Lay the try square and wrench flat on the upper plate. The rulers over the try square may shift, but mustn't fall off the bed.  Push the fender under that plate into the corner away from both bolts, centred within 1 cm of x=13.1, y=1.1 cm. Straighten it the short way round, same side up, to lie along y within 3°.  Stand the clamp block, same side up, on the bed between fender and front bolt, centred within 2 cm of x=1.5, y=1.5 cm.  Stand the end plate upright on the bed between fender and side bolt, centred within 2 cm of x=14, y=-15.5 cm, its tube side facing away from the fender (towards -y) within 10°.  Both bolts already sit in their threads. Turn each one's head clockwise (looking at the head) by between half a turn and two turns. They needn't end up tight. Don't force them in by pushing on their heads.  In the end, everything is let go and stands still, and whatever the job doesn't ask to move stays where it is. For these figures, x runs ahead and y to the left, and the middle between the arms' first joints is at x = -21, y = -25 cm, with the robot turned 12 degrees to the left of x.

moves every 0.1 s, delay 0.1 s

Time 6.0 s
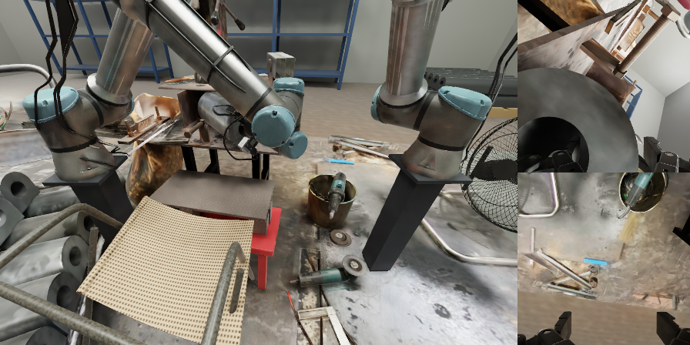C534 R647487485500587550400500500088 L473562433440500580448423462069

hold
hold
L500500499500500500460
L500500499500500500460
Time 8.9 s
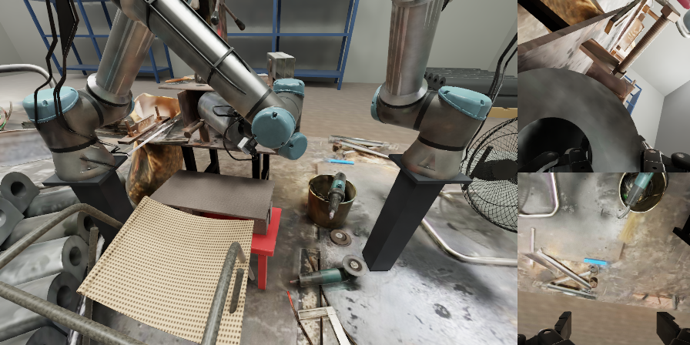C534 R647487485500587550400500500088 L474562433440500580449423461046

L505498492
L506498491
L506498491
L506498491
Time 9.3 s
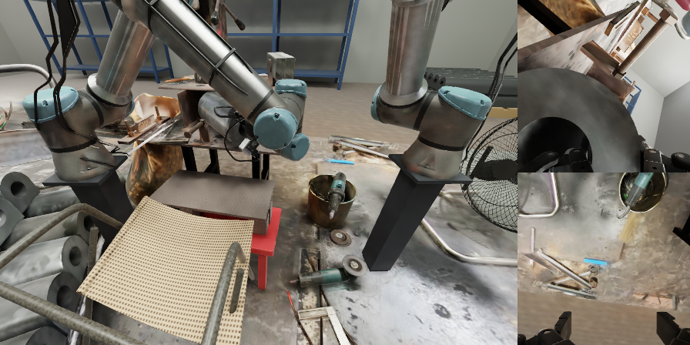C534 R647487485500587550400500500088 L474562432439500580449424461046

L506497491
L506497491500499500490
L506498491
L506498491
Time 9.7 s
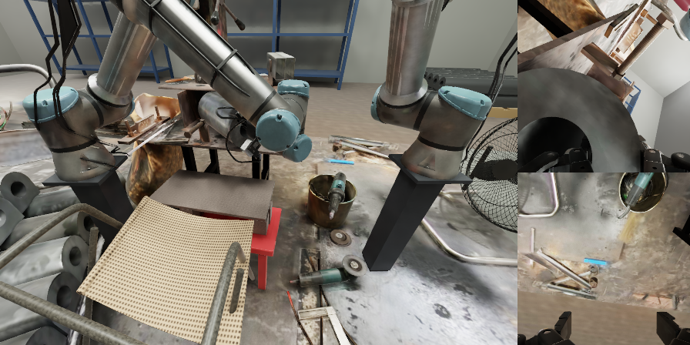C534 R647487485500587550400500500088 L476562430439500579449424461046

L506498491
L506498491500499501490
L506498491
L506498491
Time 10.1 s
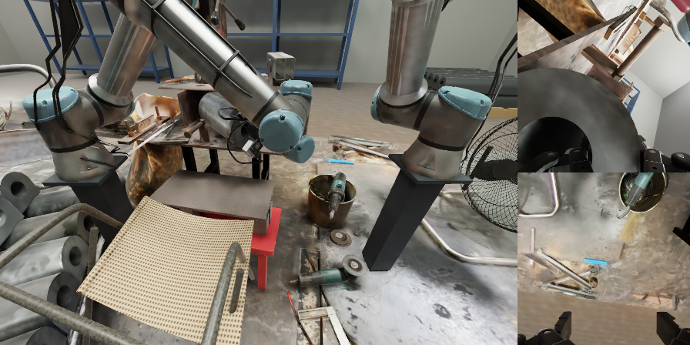C534 R647487485500587550400500500088 L477562428438500579449423460046

L506498491
L506498490
L507497488500499500490
L508497487
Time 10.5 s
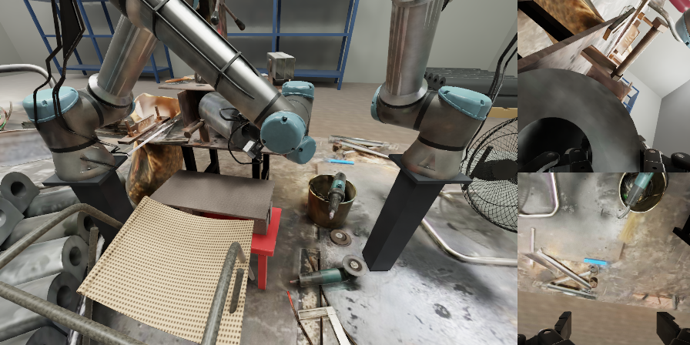C534 R647487485500587550400500500088 L477562427438499578450423460046

L508497488
L508497489
L509496487500499500490
L509496487
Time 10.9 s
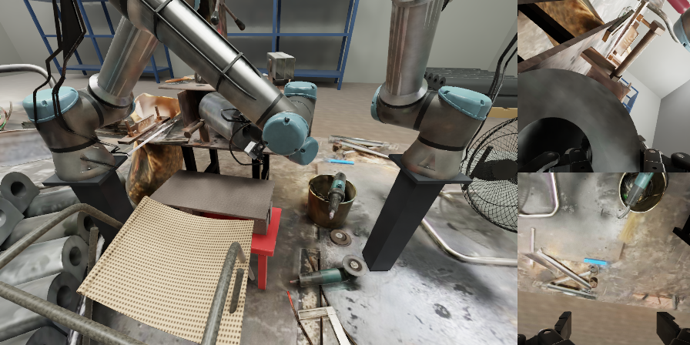C534 R647487485500587550400500500088 L478562425438500578450423460046

L508496489
L508496488500499500490
L508496488
L507496489
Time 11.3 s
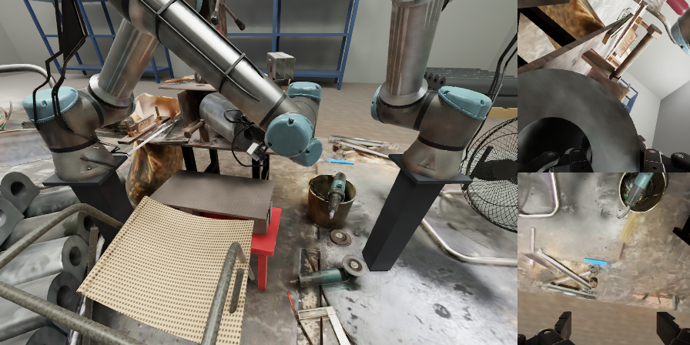C534 R647487485500587550400500500088 L480562424437500578450423460046

L508495488500498500490
L508495487
L507496489
L506496490
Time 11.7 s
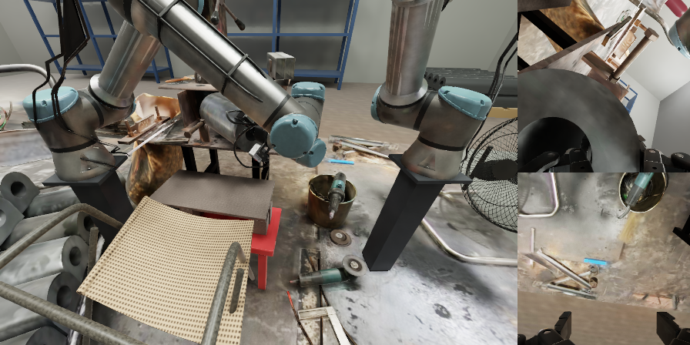C534 R647487485500587550400500500088 L481562422436500577451423459046

L506497491
L505497491
L504497493
L504497493
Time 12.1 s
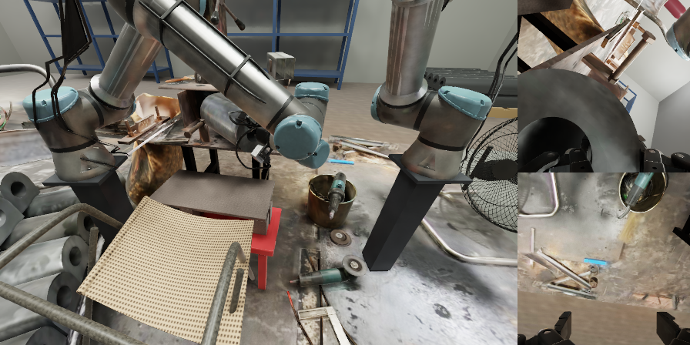C534 R647487485500587550400500500088 L482562420436500577451423459046

L504497494
L504497494
L504497494
L504497494
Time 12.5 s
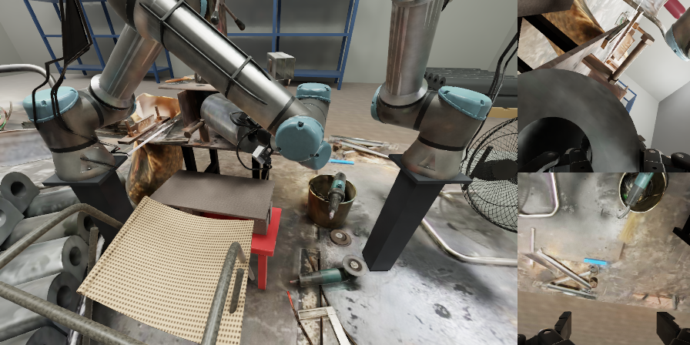C534 R647487485500587550400500500088 L483562419436500577451423459046

L504497494500499500490
L504497494
L504497494
L503497495
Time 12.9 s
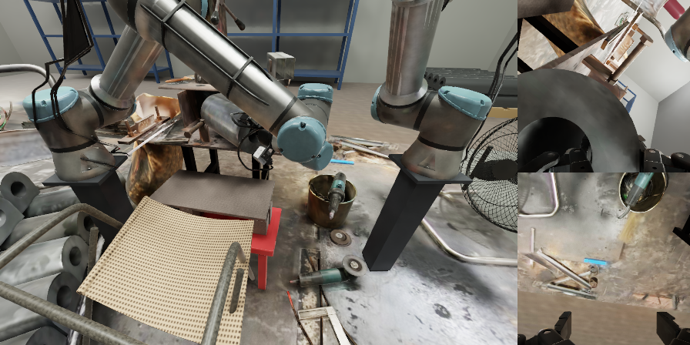C534 R647487485500587550400500500088 L484562418435500576451423459046

L503497495
L503497495
L503497495
L503497495
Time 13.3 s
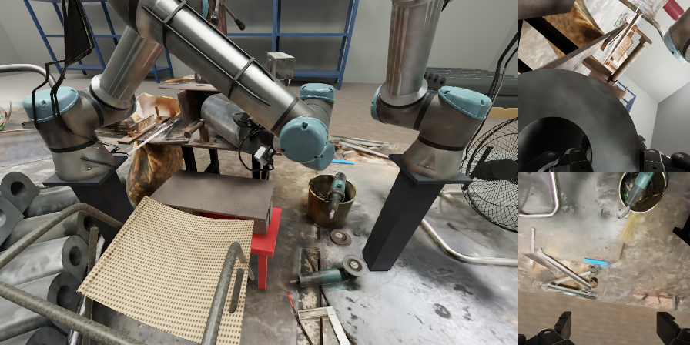C534 R647487485500587550400500500088 L484562417435500576451423459046

L503497496
L502497497
L501497499
L500497499
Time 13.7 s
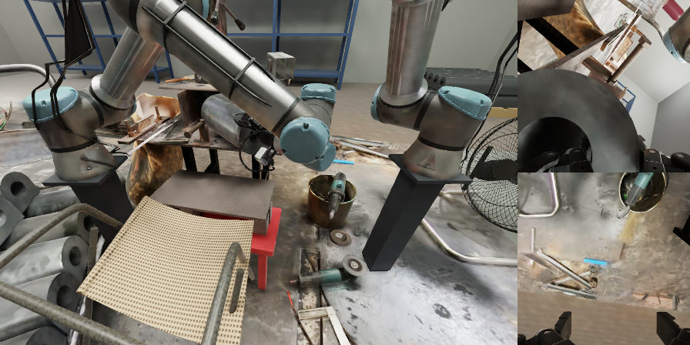C534 R647487485500587550400500500088 L484562417435500576451423459046

L500497499
L500497499
L501498499
L500500500
hold
L500500501
L499500502
L498500502
L498500502
L498500502
L499500502
L499499502
L499499502
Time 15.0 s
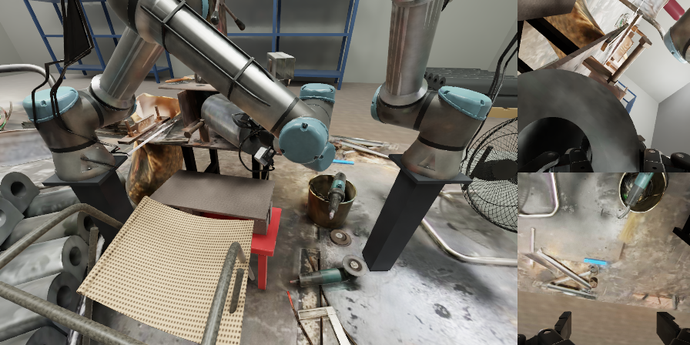C534 R647487485500587550400500500088 L484562417435501576451423459046

L499499502
L499499502
L499499502
L499499502
L499499502500500500520
L499499502500500500520
L499499502500500500520
L499499502500500501520
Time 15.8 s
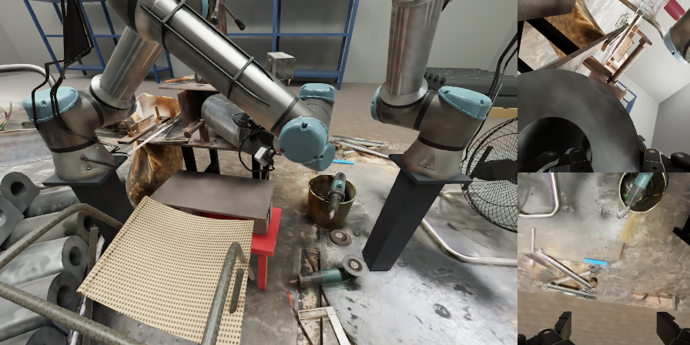C534 R647487485500587550400500500088 L484562417435501576451423459046

L499499502500500501520
L500500501500500500507
hold
hold
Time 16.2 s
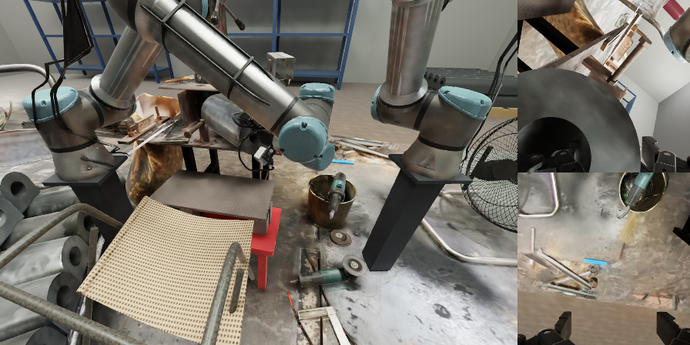C534 R647487485500587550400500500088 L484562417435500576451423459066

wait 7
L502500495
L505500490
L510501480499502502492
L515501472498504503492
L518505470493512509492
L520507470489520514490
L520510474485528520495
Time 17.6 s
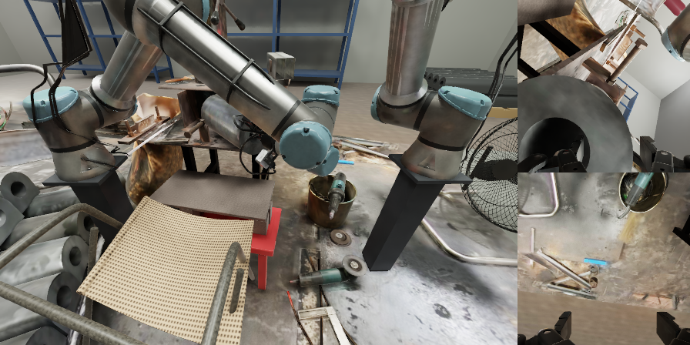C534 R647487485500587550400500500088 L488563411440501580452420464058

L519513478482535525500
L518514481480539527500
L518517484479541529500
L517518487479541529500
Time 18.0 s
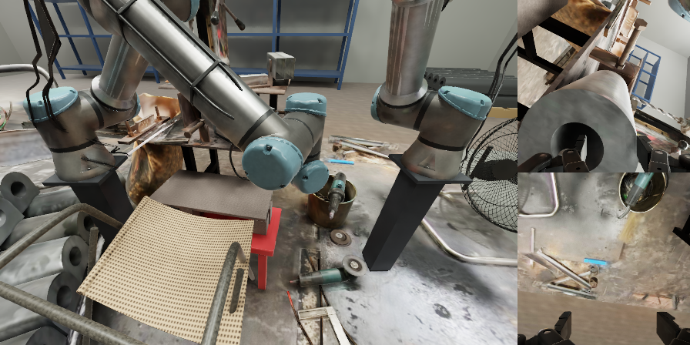C534 R647487485500587550400500500088 L492566406465506593462408491057

L515520489480540528500
L511519494481537526500
L508517499483535524500
L505513502486528519500
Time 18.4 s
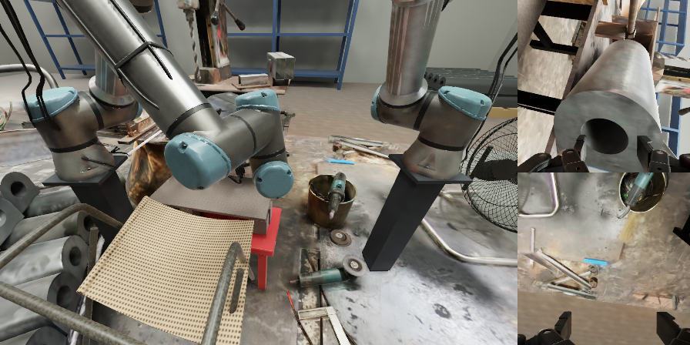C534 R647487485500587550400500500088 L496571404494518598486403517057

L503510504490523515500
L501506503493515510500
L501503502496509506500
L500502501498505503500
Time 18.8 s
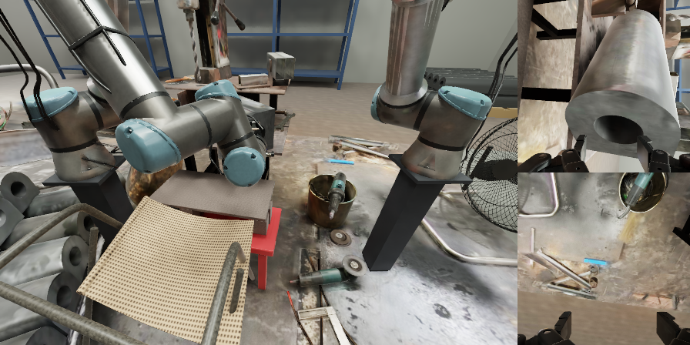C534 R647487485500587550400500500088 L496573405508527596501404527057

L500501500499502502500
hold
hold
hold
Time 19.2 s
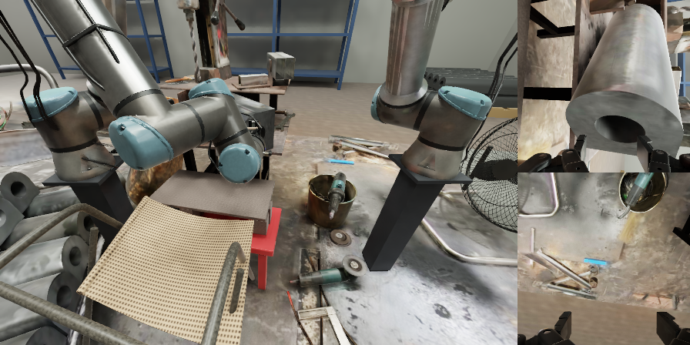C534 R647487485500587550400500500088 L496573405510528595503404528057

hold
L501502505
L502503511
L504507521501501500500
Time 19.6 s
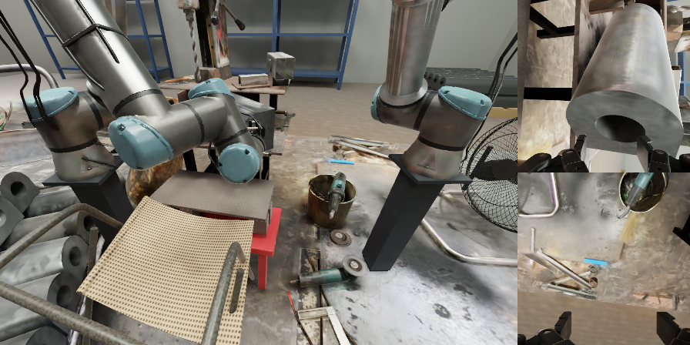C534 R647487485500587550400500500088 L496574406510528595503404528057

L506509530
L506510532
L506510531501501501500
L504508523
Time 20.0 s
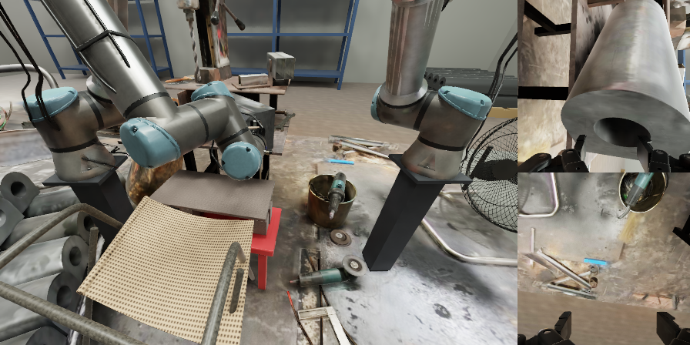C534 R647487485500587550400500500088 L498575412510528595503404528057

L502506515
L501504509
L500502505
L500502503
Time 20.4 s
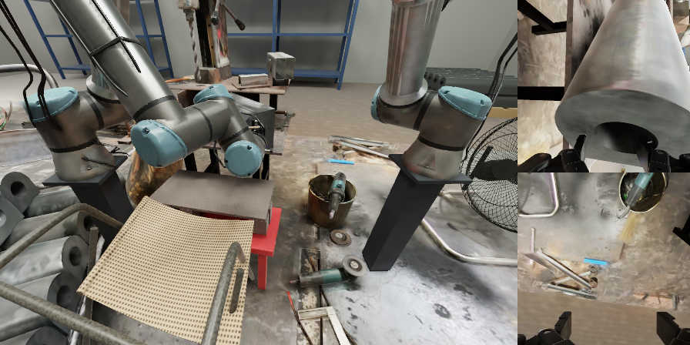C534 R647487485500587550400500500088 L498576415511528596504404527057

L500501502
hold
hold
hold
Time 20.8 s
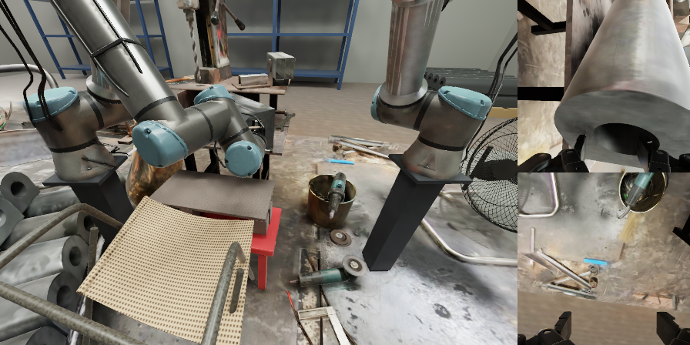C534 R647487485500587550400500500088 L498577416510527596504404527057

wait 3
L500499500
L500497500
L499496501
L499496501
L499495501502500501500
L499496502503500502500
L499496502504500503500
L500496502504500504500
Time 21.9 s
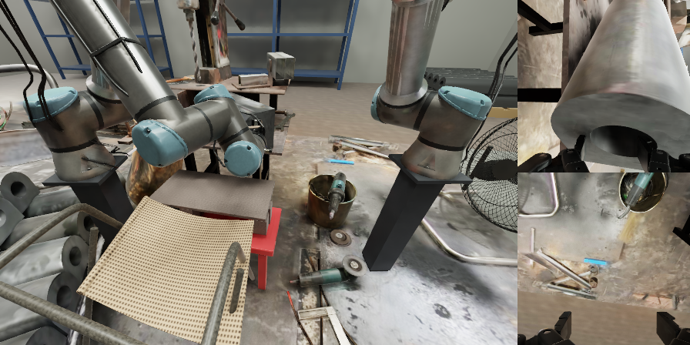C534 R647487485500587550400500500088 L498576416510526596505403526056

L499496503505500504500
L499496504504500504500
L499497504503500502500
L499497504
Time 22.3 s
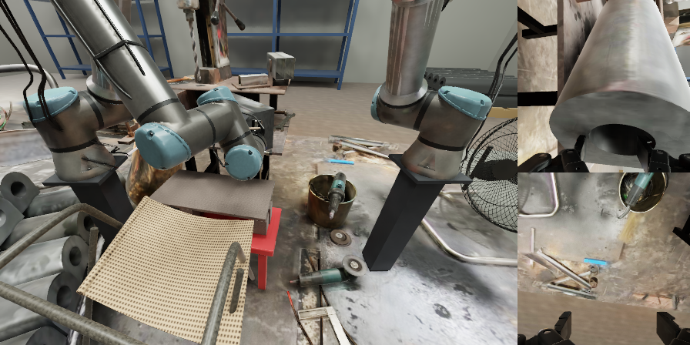C534 R647487485500587550400500500088 L497576417510523597508403522056

L501498505501499501500
L504498506501498501500
L507498508501496501500
L509498509501495500500
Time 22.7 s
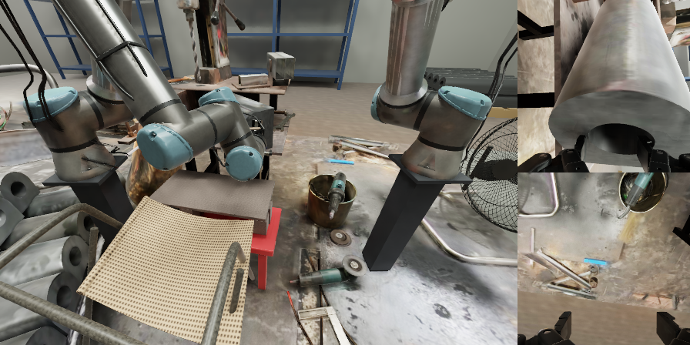C534 R647487485500587550400500500088 L498575418509522597508403522056

L511498510500494500500
L512499511500494500500
L512499511500494500500
L512499511500494500500
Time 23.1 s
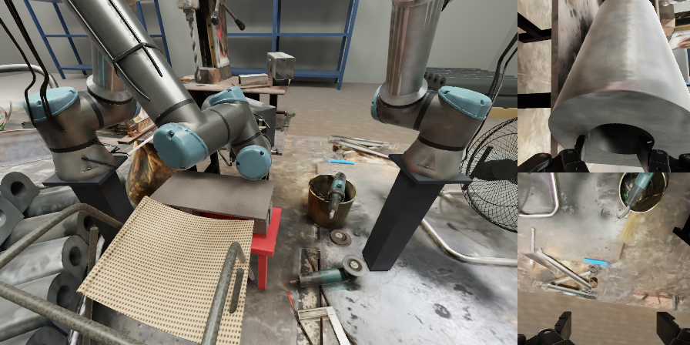C534 R647487485500587550400500500088 L500575420504522597508403522056

L512499511500494500500
L512498511500494500500
L512498511500494500500
L512498511500494500500
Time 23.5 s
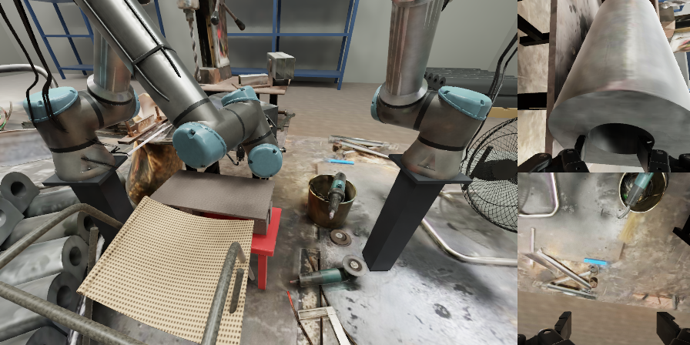C534 R647487485500587550400500500088 L502576422500522598507403522056

L513497513500493500500
L516496515500491500500
L516495516500492500500
L514496514500493500500
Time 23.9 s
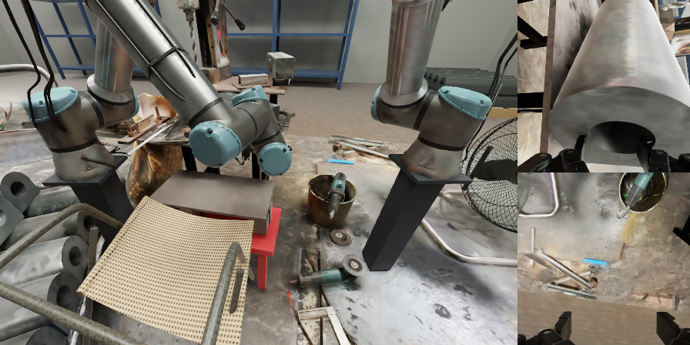C534 R647487485500587550400500500088 L505575425495522597506403522056

L513496513500493500500
L512497512500494500500
L512497512500494500500
L512497512500494500500
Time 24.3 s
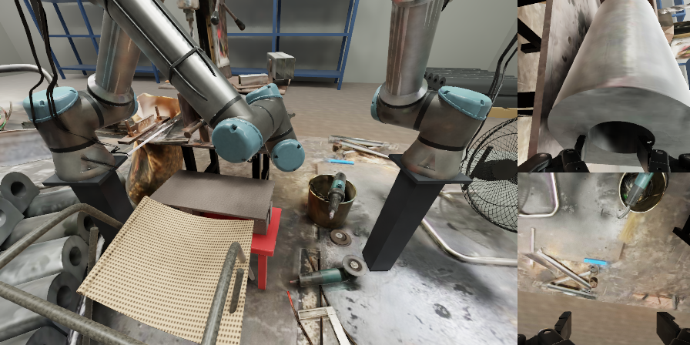C534 R647487485500587550400500500088 L508575428490521597505403522056

L512498512500494499500
L511498512500494499500
L511498512500494499500
L511497512500494500500
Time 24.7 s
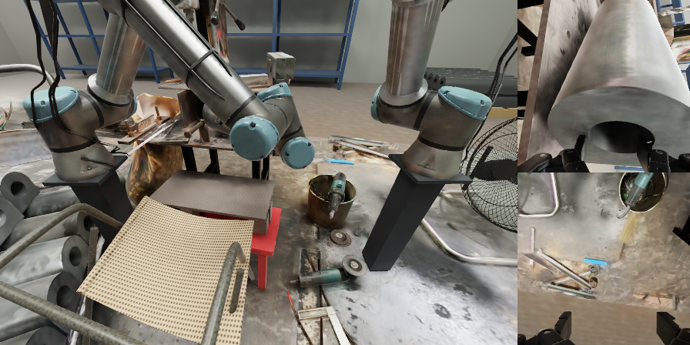C534 R647487485500587550400500500088 L510575431485521597503403522056

L511497513500494500500
L511497513500494500500
L511497513500494500500
L510497513500494500500
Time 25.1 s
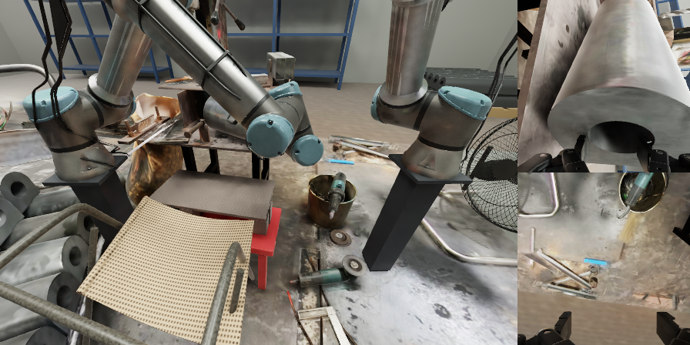C534 R647487485500587550400500500088 L512575434480521596503403522056

L510497513500494500500
L510497513499494499500
L510497513499494499500
L510497513500494499500
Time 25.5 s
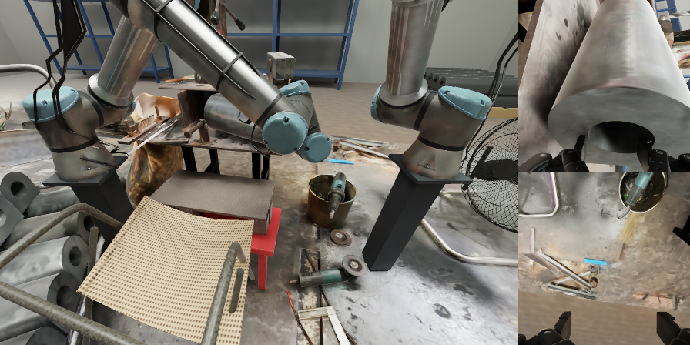C534 R647487485500587550400500500088 L514575437476521595501403522056

L510497514500493500500
L509497514500493500500
L509497514500494500500
L509497513500494500500
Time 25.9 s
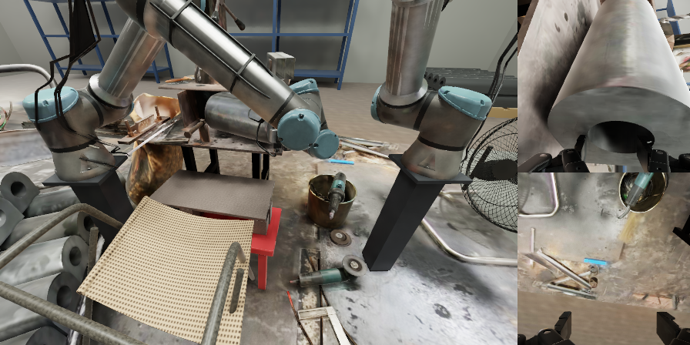C534 R647487485500587550400500500088 L516575440470521593500403522056

L507497511500495500500
L507497510500496500500
L506497509500496499500
L506497509500496499500
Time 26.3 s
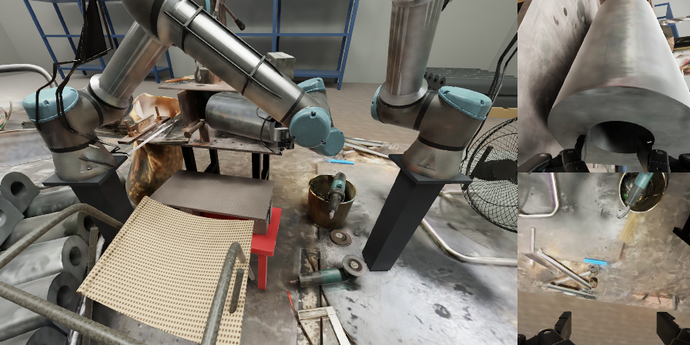C534 R647487485500587550400500500088 L518575443467521592500403522056

L505497507
L504497507
L503497507500498500500
L502497507500498500500
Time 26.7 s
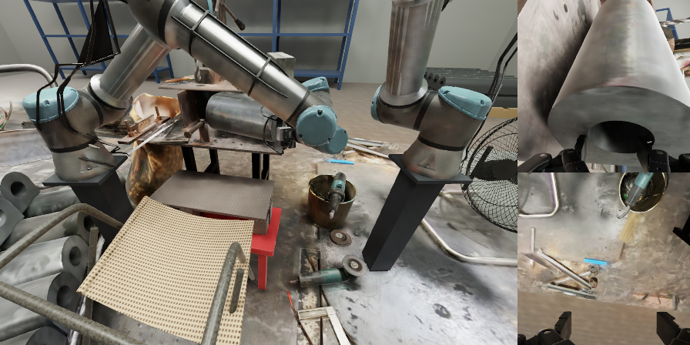C534 R647487485500587550400500500088 L519575444465521591499403522056

L502497507
L501497507500497500500
L500497507
L500497507
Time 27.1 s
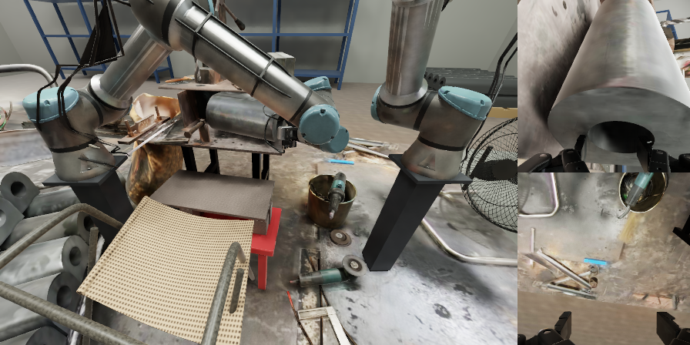C534 R647487485500587550400500500088 L519575445464521591498402522056

L499497506
L498497506500498500500
L498497506
L498497506500497500500
